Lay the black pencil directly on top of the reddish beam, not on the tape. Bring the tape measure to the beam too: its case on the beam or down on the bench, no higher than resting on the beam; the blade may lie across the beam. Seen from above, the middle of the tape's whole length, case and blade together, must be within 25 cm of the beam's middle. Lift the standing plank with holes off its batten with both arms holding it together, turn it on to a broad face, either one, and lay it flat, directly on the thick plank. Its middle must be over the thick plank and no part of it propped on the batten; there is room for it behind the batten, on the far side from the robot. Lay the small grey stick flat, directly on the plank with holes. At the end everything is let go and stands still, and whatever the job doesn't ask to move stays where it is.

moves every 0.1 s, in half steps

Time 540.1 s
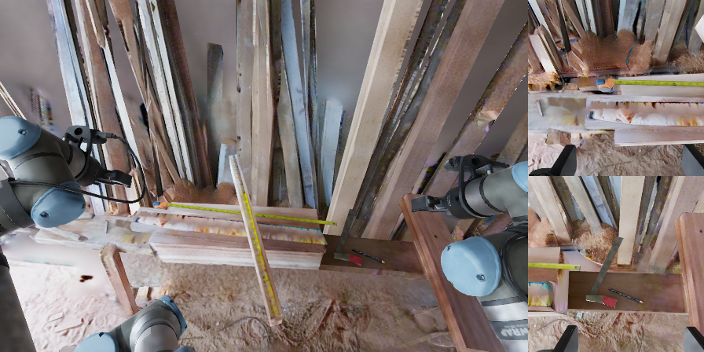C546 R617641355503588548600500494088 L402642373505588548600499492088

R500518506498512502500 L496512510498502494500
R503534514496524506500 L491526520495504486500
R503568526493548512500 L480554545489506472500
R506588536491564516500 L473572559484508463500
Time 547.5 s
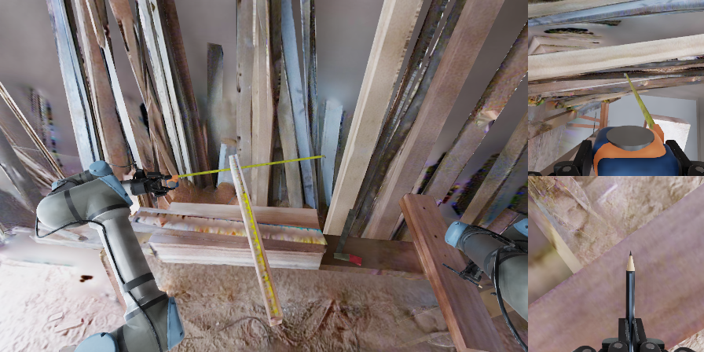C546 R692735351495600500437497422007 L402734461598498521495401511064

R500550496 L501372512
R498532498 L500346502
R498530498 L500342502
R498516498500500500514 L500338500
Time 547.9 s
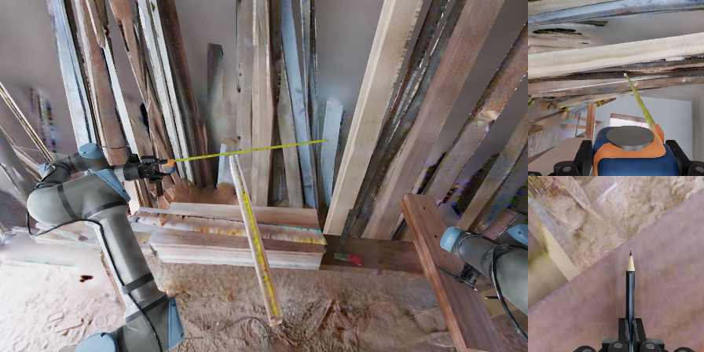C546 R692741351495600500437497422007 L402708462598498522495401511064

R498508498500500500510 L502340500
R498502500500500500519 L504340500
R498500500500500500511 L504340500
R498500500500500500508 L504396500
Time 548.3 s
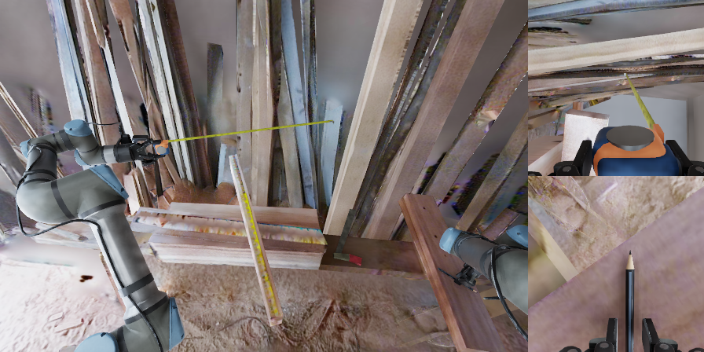C546 R692741351495600500437497422025 L402681462598498521496401510064

L502452500
L502494500
L502496500
L502496500
L502496500
L502496500
L502496500
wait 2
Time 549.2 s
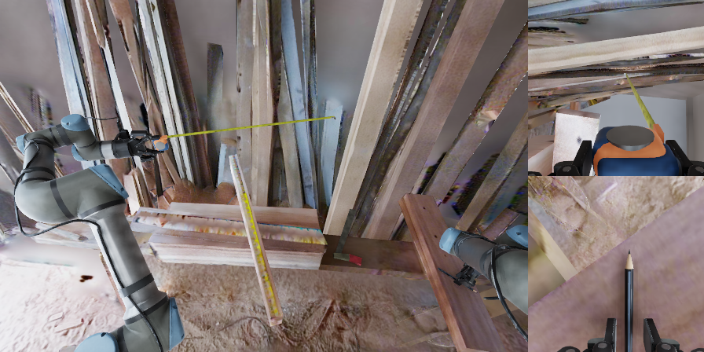C546 R692741351495600500437497422026 L403678462598498521496401510064

R500478500 L524452489
R500456498 L547404480
R492414502500500500508 L590396460502510500490
R484388505500500500508 L614428451504520500490
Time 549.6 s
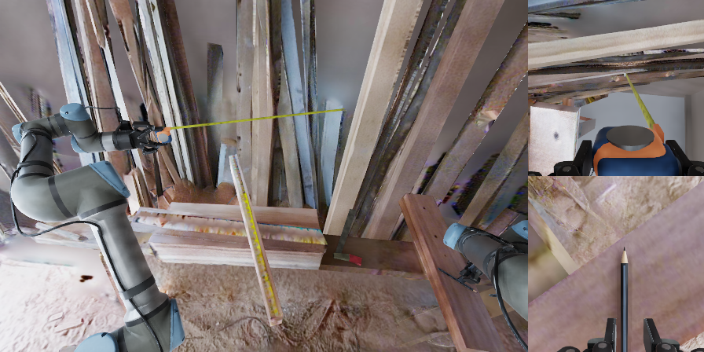C546 R691732351495600499437496422030 L413664458598498518496401509064

R463366514500492500510 L636470442506524500490
R447366516502486498500 L637486440506522500490
R427370521502482496500 L641500440506520500490
R421374522502482496500 L641500440504520500490
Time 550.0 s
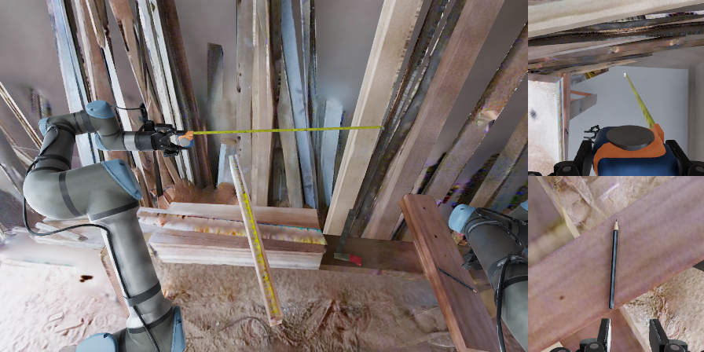C546 R680708353496600500443497418036 L438661447600497504497400506064

R415376524500482498500 L641500440504520500490
R415376524500482498500 L641500440504520498490
R415376524500484496506 L641502440504520498490
R417376524500482496506 L641502440504520500490
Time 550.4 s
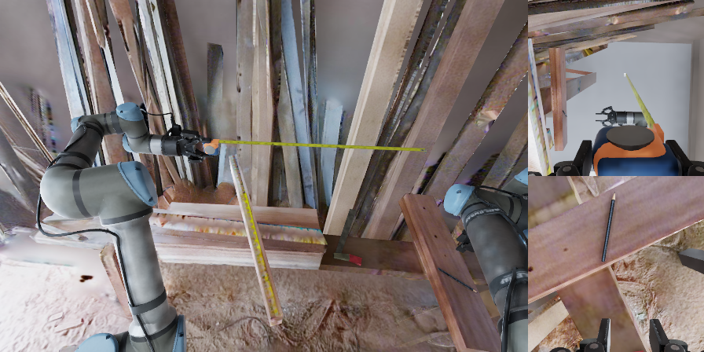C546 R665686357498600499453498412039 L463661436600497492497400504064

R417376524500482498508 L641502438504520500490
R415376524500482498500 L641502440504520500490
R413380526502484498500 L628502444504518500490
R411380526502482496500 L616500451504516500490
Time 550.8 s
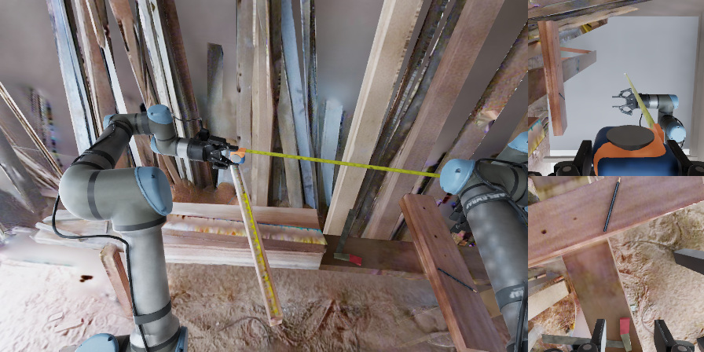C546 R649664362499600499463499407044 L488661426598497480497400501064

R403390530502482496500 L583500464502510500490
R395396533500480496500 L559502475502508500490
R386412539500484498506 L524504489
R380420541500484498506 L510502496
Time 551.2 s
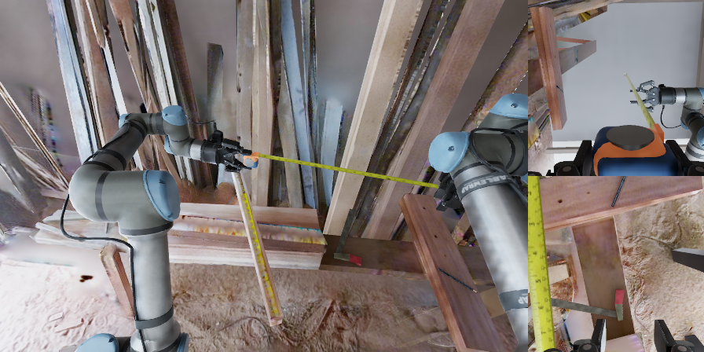C546 R630646368501600500473500404047 L497661422597498475498400500064

R372440546500492498506
R368450550
R364468552
R360478554
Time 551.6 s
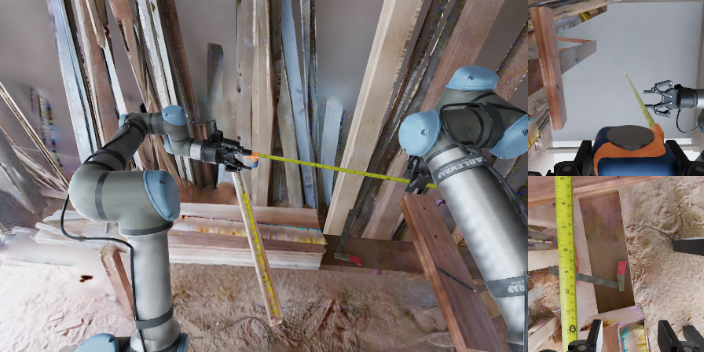C546 R606638377502600500476500403050 L497661422597498475498400500064

R360492556
R360500558
R360504558
R358504556
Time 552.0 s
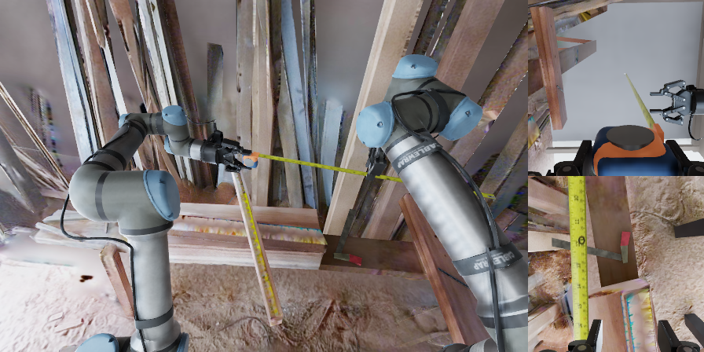C546 R581637387502600500476500403050 L497661422597498475498400500064

R358504558
R360506556
R360506558
R358506556
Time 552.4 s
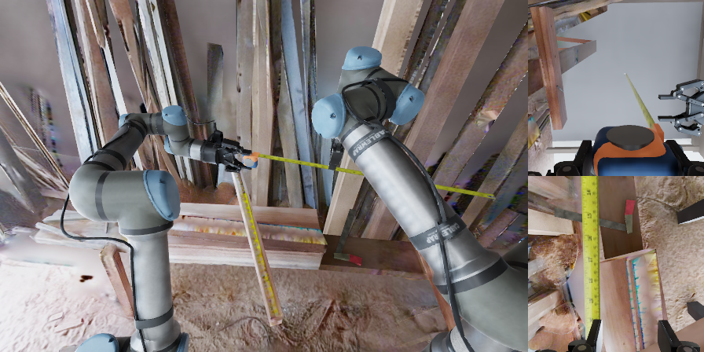C546 R556638397502600500476500403050 L497661422597498475498400500064

R358506558
R358506556
R362508558
R363510560
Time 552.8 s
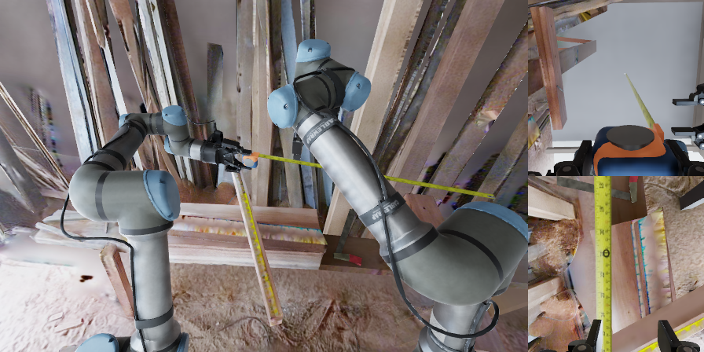C546 R531638407502600500476500403050 L497661422597498475498400500064

R381518559
R394522559
R426524547
R442522541
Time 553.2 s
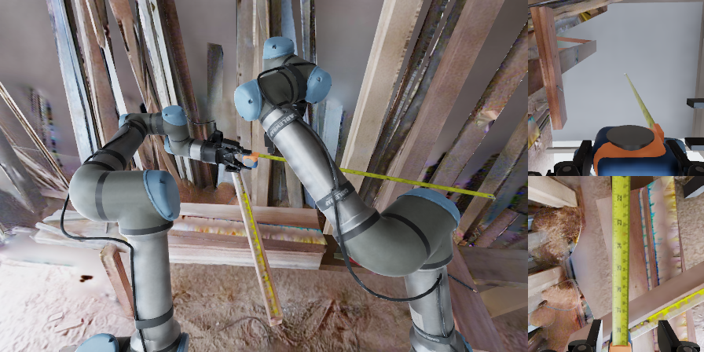C546 R513641416502600500476500403050 L497661422597498475498400500064

R473516521
R486508511
hold
hold
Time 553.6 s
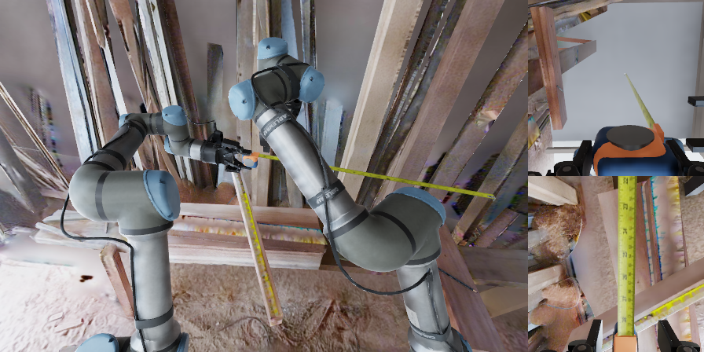C546 R511642418502600500476500403050 L497661422597498475498400500064

R500504502
R500504502
hold
hold
hold
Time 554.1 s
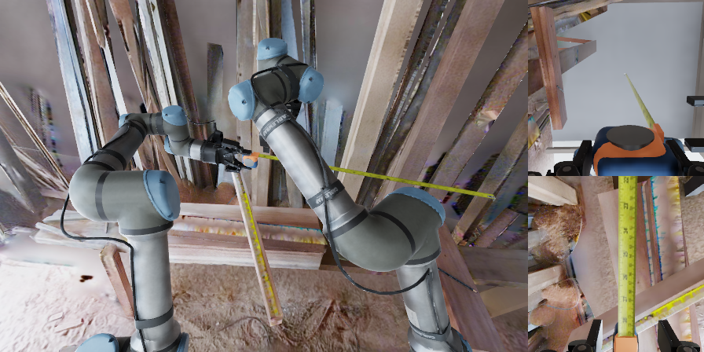C546 R510642418502600500476500403050 L497661422597498475498400500064

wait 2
R502522500
R504544500
R506556500498500502494
R506548500498500502494
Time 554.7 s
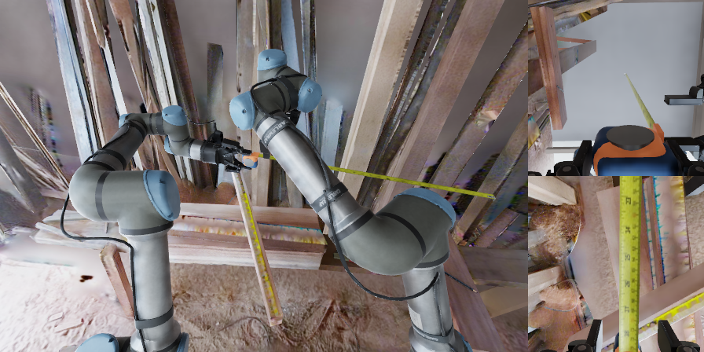C546 R511650419502600499476499403048 L497661422597498475498400500064

R504544498498500502492
R502540498
R502520498502500500460
R502506498502500500460
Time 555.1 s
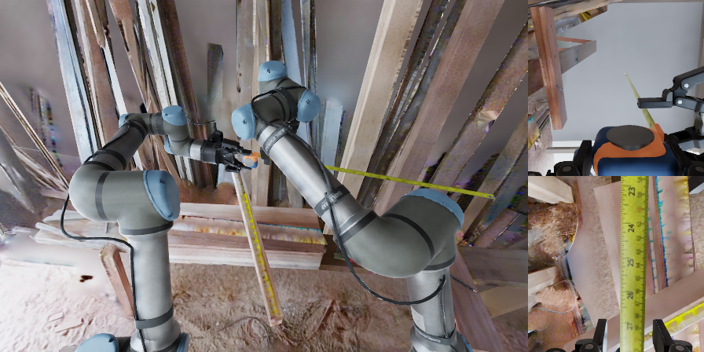C546 R511657419502600499476499403035 L497661422597498475498400500064

R502496498500500500460
R500496498500500502473
R500496498500500502480
R500496500500500502480
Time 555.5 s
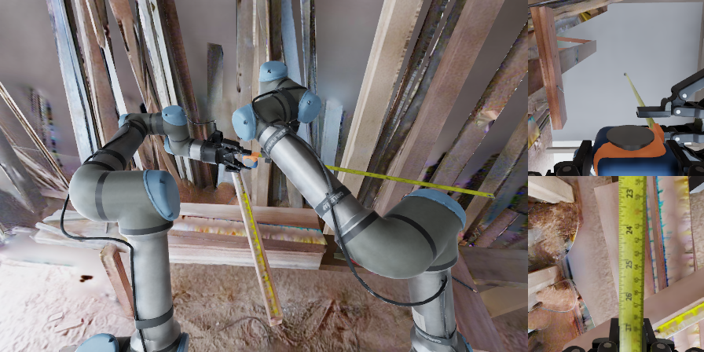C546 R511657418502600499476499403020 L497661422597498475498400500064

R500496500500500500480
hold
hold
hold
hold
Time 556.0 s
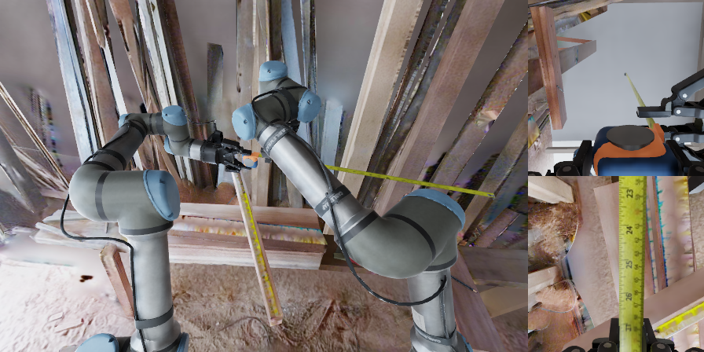C546 R511657418502600498476499403020 L497661422597498475498400500064

L500500500500500500516
L500500500500500500516
L500498500500500500522
L500498500500500500516
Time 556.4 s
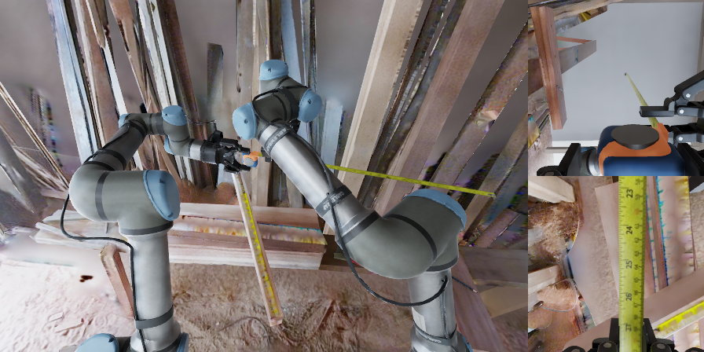C546 R511656418501600499476500403020 L497661422597497475498400500083

R518504495 L478500505500500500505
R536506490 L456500510
R575506481 L422502511
R601502474 L404504510
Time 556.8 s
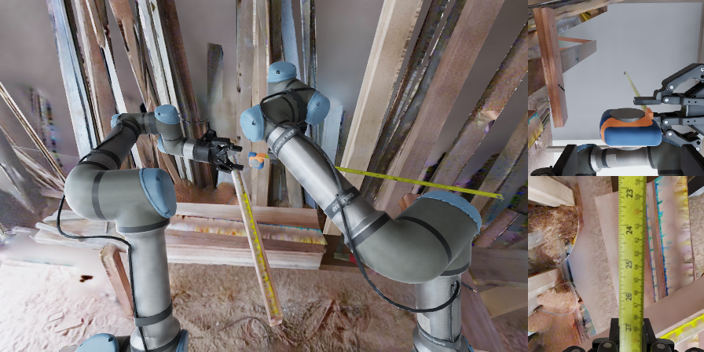C546 R520656416502600499476499403020 L488661423597497475498400500086

R631500466 L412506498518516499500
R639500466 L433506485534532498500
R647502465 L457506476552550498500
R647502463 L463506474556554498500
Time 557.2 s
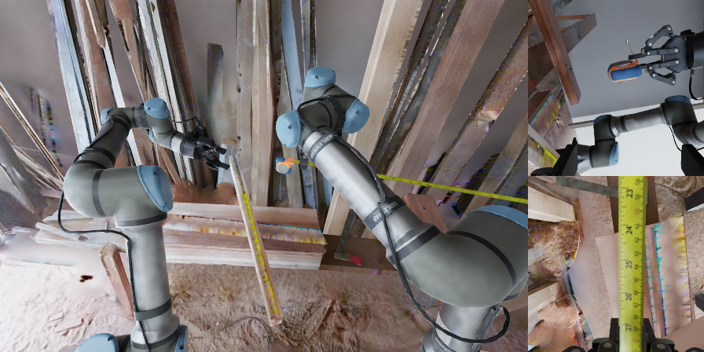C546 R545656410502600499476499403020 L476662421590504456494402480086

R647502463 L469506471560558497500
R647502463 L469506467558556497500
R647502463 L470506463558556497495
R647504463 L470508461558556497495
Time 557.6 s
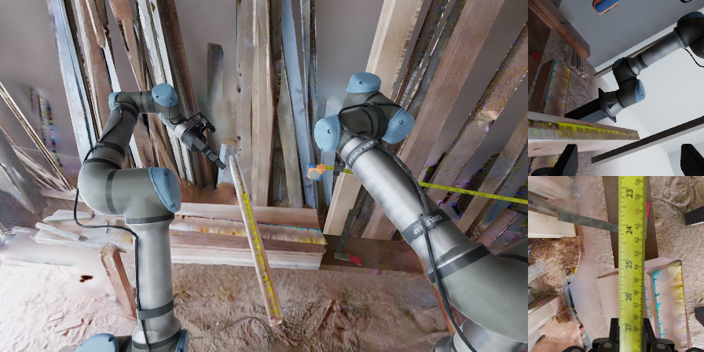C546 R571656404502600499476499403020 L470663415570524432480416450083

R645516464 L472508461560558497494
R643526466 L470504461560558499500
R637548466 L472502461560558499500
R633562468500496500490 L472502463560556497500
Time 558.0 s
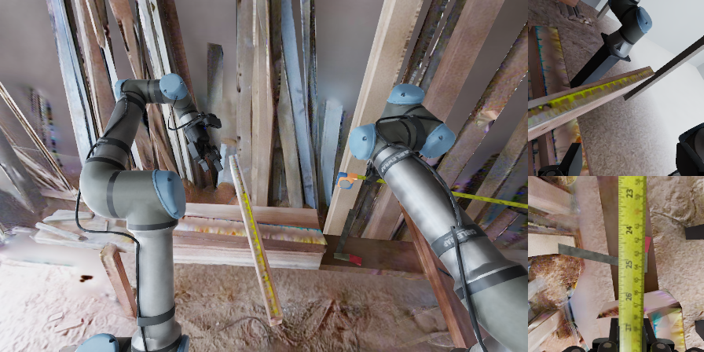C546 R593660398502600499476500403020 L465665409547547425461435435080

R621586473 L474504465560558497500
R611598475500492500490 L475502469560558497500
R595616480498494498490 L477504473560558497500
R589622480498492498490 L479504479558556497500
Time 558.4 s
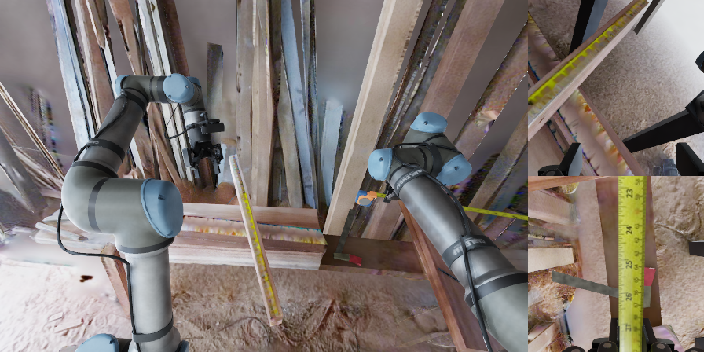C546 R616679393502600499480500402020 L460667403520576438433464435080

R583628482498494498490 L481504483560556497494
R583630482500492500490 L483502487560556497494
R581630482500494500490 L486502491560558497494
R581630482500494500490 L490502494558558497500
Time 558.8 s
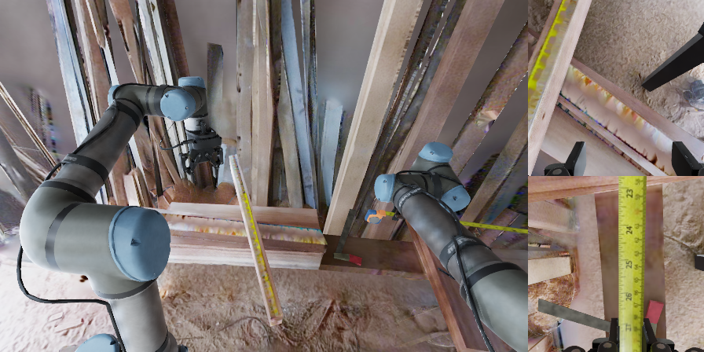C546 R629699391503600500484500401020 L457668401505592462415484451074

R581632482498494500490 L493510512552550500500
R581632482498492500490 L495518526544542498500
R579628482498492498490 L511524564524522499500
R577626481500494498490 L526526589510510500500
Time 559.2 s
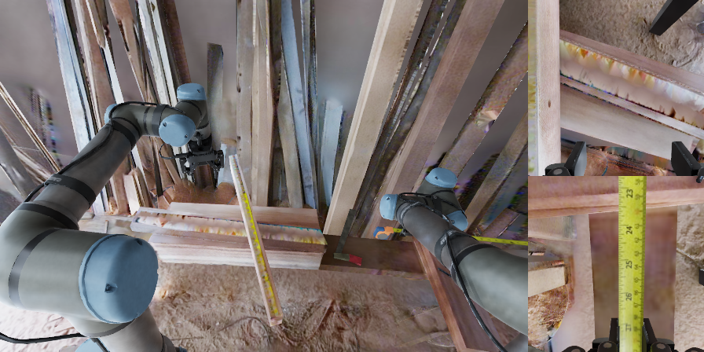C546 R645724388503600500488500401020 L457671408499599488404496473073

R557612485 L539524612
R538602488498498500490 L541526610
R512574495 L543524610
R504558496 L543526608
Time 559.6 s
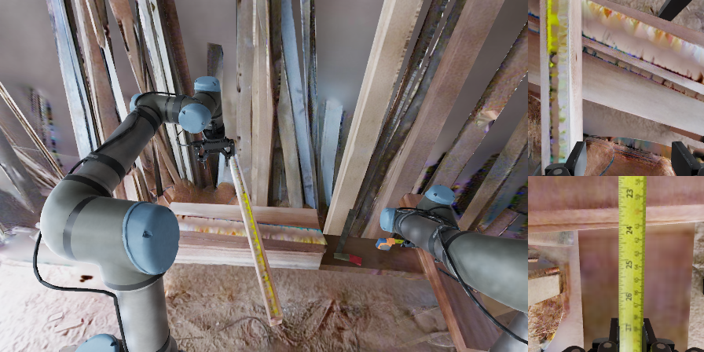C546 R651740387504600500490500401020 L464676428499599489404496473073

R500538496 L543526610
R500534496 L543526610
R500522496500500500514 L541526606
R500512496500500500512 L541524602
